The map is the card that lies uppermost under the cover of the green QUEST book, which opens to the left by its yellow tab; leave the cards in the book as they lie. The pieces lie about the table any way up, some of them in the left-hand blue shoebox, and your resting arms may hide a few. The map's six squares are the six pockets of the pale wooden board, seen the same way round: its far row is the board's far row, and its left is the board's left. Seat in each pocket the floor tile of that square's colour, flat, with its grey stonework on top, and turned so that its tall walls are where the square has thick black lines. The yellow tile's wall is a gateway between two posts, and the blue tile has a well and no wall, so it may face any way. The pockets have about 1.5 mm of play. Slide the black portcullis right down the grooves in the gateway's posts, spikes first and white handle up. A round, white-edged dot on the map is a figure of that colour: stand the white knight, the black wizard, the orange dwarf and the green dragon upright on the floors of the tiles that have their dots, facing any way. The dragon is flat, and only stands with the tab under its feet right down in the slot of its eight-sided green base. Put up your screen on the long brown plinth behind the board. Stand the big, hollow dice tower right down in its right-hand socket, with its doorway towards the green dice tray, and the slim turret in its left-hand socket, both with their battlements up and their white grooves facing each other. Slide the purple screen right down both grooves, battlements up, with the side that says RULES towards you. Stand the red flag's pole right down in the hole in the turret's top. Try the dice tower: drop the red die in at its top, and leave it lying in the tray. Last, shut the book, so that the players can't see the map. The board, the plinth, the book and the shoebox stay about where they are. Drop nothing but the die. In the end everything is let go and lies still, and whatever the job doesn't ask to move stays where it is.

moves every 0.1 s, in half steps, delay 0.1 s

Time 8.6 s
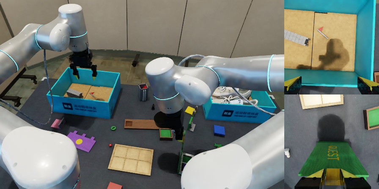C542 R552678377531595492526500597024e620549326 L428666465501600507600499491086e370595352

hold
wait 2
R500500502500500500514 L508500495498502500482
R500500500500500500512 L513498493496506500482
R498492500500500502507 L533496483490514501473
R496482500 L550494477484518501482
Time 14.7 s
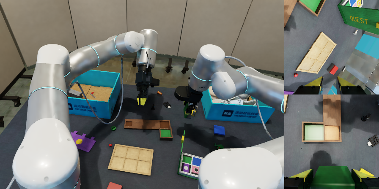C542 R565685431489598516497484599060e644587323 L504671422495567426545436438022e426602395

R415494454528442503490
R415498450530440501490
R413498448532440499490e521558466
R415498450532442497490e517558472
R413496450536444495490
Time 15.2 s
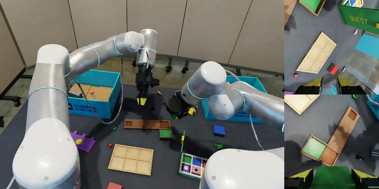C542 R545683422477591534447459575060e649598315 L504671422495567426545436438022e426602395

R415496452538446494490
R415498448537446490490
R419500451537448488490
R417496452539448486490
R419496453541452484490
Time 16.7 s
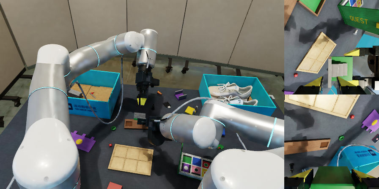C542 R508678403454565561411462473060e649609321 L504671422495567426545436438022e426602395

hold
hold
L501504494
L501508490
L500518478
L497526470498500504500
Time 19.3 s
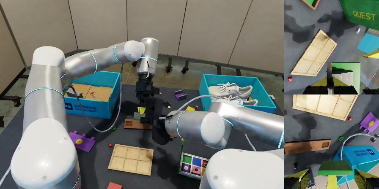C542 R513672399455568559411461477069e649599313 L505679414493567426546436438007e421603393

R571472528469518495500
R592478540463526491500e474400460 L496504498504502498493
R605484544457532490500e472410460 L493508495508502495494
R613490548457536488500 L483518486515508491494
R613490552459538488500 L476528480521512486494
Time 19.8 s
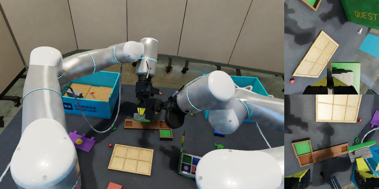C542 R533667405470587539408463510069e644577306 L504680414494570429543438435007e417604392

R613496554460538484500 L465540467528520481493
R614500556462538481500 L458550458536524479493
R601504551466534481500 L449558445544530478494
R591506548472530483500 L444566437550536479494
R572508539478524484500e472476545 L443566431549538483494
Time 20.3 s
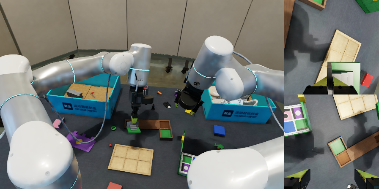C542 R558668415491599511414487549069e635561310 L494694410497591459519460410007e394606379

R559510533485520487500e479486538 L447564427545538486494
R538504525491514493500 L456554438537532490494
R528504515493510495500 L462548441530526495494
R515504507496504496500 L476540458522518496494
R506502501 L483538465514512499494
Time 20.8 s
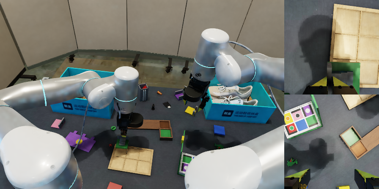C542 R569670420500600500420499560069e630557317 L483708400500600496490496401007e373609359

L490530481506506499494
L495526486
L498514496
L498508498
L500502502
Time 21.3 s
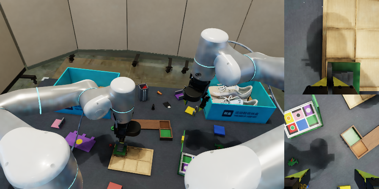C542 R569670420500600500420500560069e630557318 L482714396500600500486500401007e371611355

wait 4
L500508502
L500514504
L498518502
L498518500
L500516500
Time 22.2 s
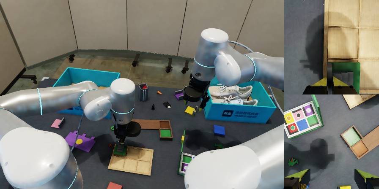C542 R569670420500600500420500560069e630557318 L482716397500600501486501401007e371612355

L500514500
L500508500
hold
hold
hold
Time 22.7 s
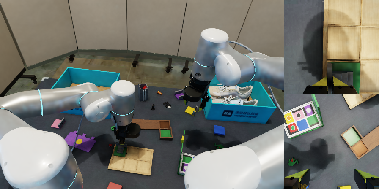C542 R569670420500600500420500560069e630557318 L482718397500600500486500401007e371613356

L500500500500502500514
L500500500500502500509
L500500500500500500506
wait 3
L500492500
L500484500
L500466496
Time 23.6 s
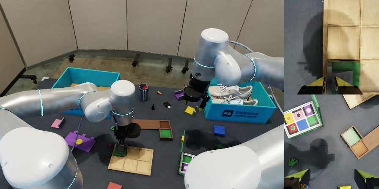C542 R569670420500600500420500560069e630557318 L482718397500600500486500401016e371612356

L499452492500500502500
L502452476503502506516
L506456459505504510516
L507460429503506516526
L512462411506508520518
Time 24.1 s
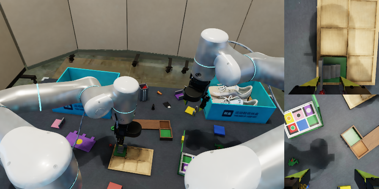C542 R569670420500600500420500560069e630557318 L481709391494600501486500401035e373606357

L518470388506514524527
L518478372507516528519
L519488362507516528518
L519494360507518528510
L516502370503518528505
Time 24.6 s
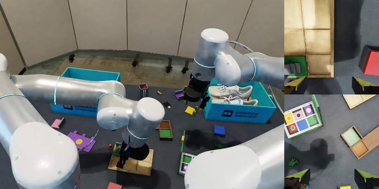C542 R569670420500600500420500560069e630557318 L483704363471595508482503402071e389597373

L517506382502516526500
L514510408502512520500
L511512425500512516500
L503518451501508512500
L499522468501506508500
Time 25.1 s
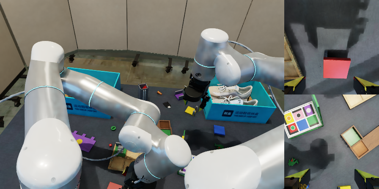C542 R569670420500600500420500560069e630557318 L485706339455588513474501404074e422598393

L495522484
L493520495
L492512501
L494504501
hold
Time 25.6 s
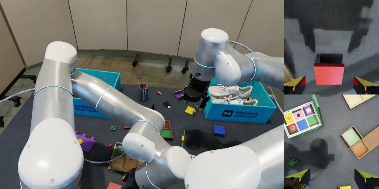C542 R569670420500600500420500560069e630557318 L484710336453587514472501404074e430599396

hold
L496506500
L496512502
L490526503
L486538503
L482540502
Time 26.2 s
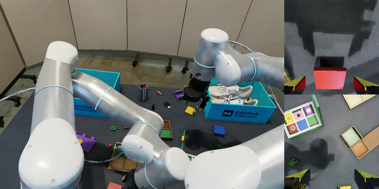C542 R569670420500600500420500560069e630557318 L484714337454587514472501404074e431599396

L482536502
L488526501
L490518501
L496510500498500502477
L498504500498500502477
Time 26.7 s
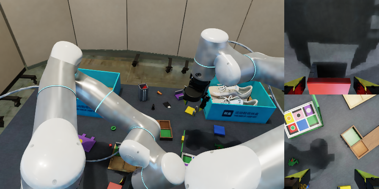C542 R569670420500600500420500560069e630557318 L481720337453587514472500404069e433599396

L500500500500500502488
L500500500500500500492
L500500500500500500492
L500500500500500500492
hold
R494498499502496502483 L500492500
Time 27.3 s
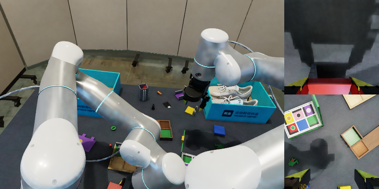C542 R569670420500600500420500560069e630557318 L481721337452587514472500404060e433599396

R490496499502492504483 L500484500
R474488496507482507473 L500468502498500496490
R461482496509474511481 L505458506495500494490
R443478489514462517477 L506460522493500485490
R433476488518454518485 L509466533488502477490
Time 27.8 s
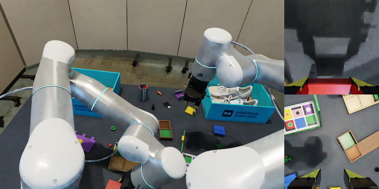C542 R564667420494600505412493547033e634561315 L481715338455588512471498404060e423597392

R418476484524446520492 L505462552483498467490
R410478482530440521500 L506458562478498462490
R405488477534438519500e554614481 L501450578474494454490
R403494477536440517500e549622491 L502446584469496449490
R399494477538440517500 L499446597469492445490
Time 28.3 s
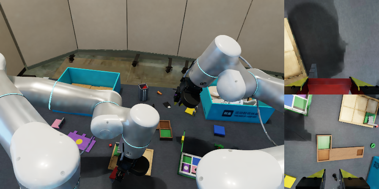C542 R545663418473594521404474491022e646582309 L486704352487599493460488409060e382596365

R404498479540442514500 L501448600469492445490
R403500477541444512500 L502450602469490445490
R403498477545446510500 L506448602471494442490
R411494476543454508500 L504450604471494442490
R420494477539460506500 L504450604471494444490
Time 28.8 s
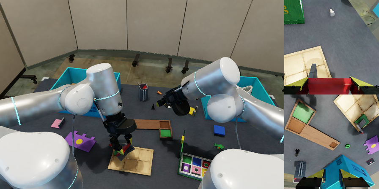C542 R523661414450579536426482436022e652609310 L490689373536586464451485414060e361614335

R436494484533468505500 L506450606471496442490
R449496487526476504500 L508450606470498441490
R465496491516486502500 L508452606473496442490
R475496492510492501500 L510452604473496444490
R487496495506496499500e498520502 L507458592475496448490
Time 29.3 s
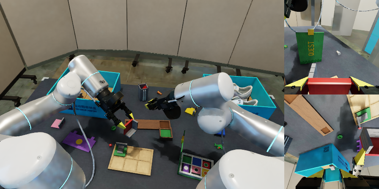C542 R511660412440568542442499418022e651623314 L493674396572545446444492418060e364638337

R493498495e498516500 L508466584480496454490
R496494498 L506474566483496463490
R498496500 L507478554487498471490
L505486534492498481490
L504492524495498488490
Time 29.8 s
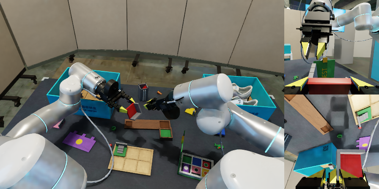C542 R510660411439567542443500418022e651625314 L495665412582509444443499418060e374654344

L501494510497500494490
L500496504
hold
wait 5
R496504502500498502500
R492510505
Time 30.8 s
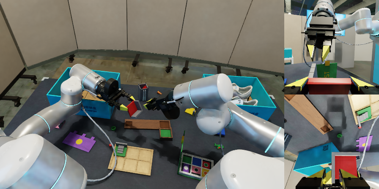C542 R509659411439567542444501417022e650626314 L495665414583505444444500417060e375656345

R483524512
R478532518500500504500
R476534520
R480534518
R483524514
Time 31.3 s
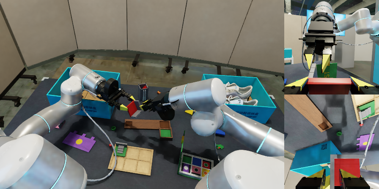C542 R504665414437565542444500417022e648631319 L495664414583505444444500417060e375656345

R489516511
R497510506500500498477
R500506504500500500477
R502504502500500500491
R502504500498500500494
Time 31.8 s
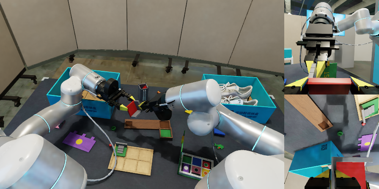C542 R502667416437565542444500417007e647633323 L495664414582505444444500417060e375656345

R502504500498500500494
R502504500500500498494
R500502498
hold
hold
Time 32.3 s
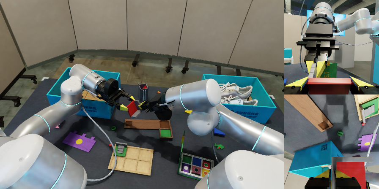C542 R502667416437565542444500417007e647633323 L495664414583505444444500417060e375656345

hold
L500500500500500500514
L500500500500500500510
L500500500500500500506
hold
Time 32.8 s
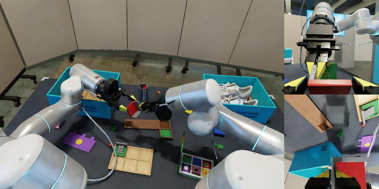C542 R502667416438566542444500417007e647632323 L495664414583505444444500417070e375656345

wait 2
L496494502
L492486505
L485474509
L477468512498500504500
L469482513497498512500
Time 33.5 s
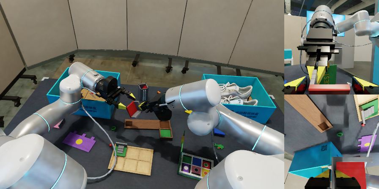C542 R502667416437566542444500417007e647632323 L493661414582505444443500418070e375655346

L463496512496498518500
L451514509493496529482
L441528512491492537482
R502506498498500498494 L425536511488488545474
R504512496497498494494 L413540512487486551482
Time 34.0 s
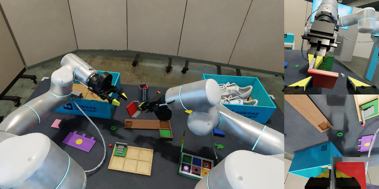C542 R502667416438566542444500417007e647631324 L483663417581521446449481416049e370642345

R507526487496496482494 L405544513487482555477
R508534481494494474494 L401544513485478560485
R512546473493490465494 L399544511487474557492
R513556469490488459494 L399544511489472557500
R517568462487482449494 L398544510491468555500
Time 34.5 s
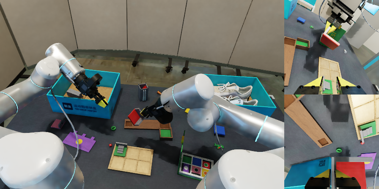C542 R505677411452580535449506414007e646619330 L460674420572554456484451414022e362621339

R518576458483480443494 L400544507493466553500
R518578458481478444494 L402544505495462551500
R518582458479476444494 L402546503495460549500
R517578462477478446494 L402546501496458547500
R515574464475480450494 L400546501498456546500
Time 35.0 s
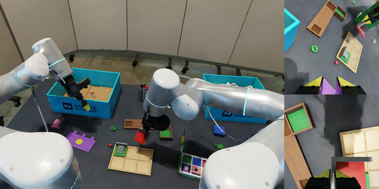C542 R511698399493599513471510405007e632597351 L435686424552581474537451421022e359603329

R512562475478482460494 L400546501502456542500
R510554481481486466494 L402546501506454540500
R507544489488492477494 L401546499508452537500
R503540494493494485494 L403546497509450535500
R508532497495498492494 L411542498511454529500
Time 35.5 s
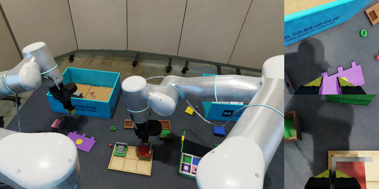C542 R514712392523597498485501401007e613591370 L411697428526597496582476447022e358594319

R506526499 L417540496510458525500
R504514502 L429534497510464521500
R502506500 L441528495510472517500
L459528496507482511500
L471528495503488506500
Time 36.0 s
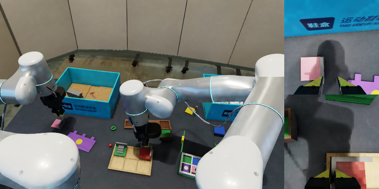C542 R514716392525597497486500401007e610592372 L394705430505599512597498476022e358592313

L486526495500494502500
L492524497
L496514498
L496506498
L496502500
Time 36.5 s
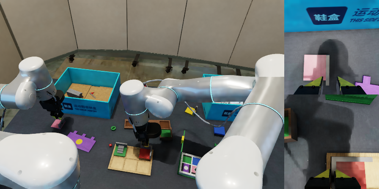C542 R514716392525597497486500401007e610592372 L391709429503599513598499480022e357594313

L496502498
hold
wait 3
R500506500
R498512500
R500518500
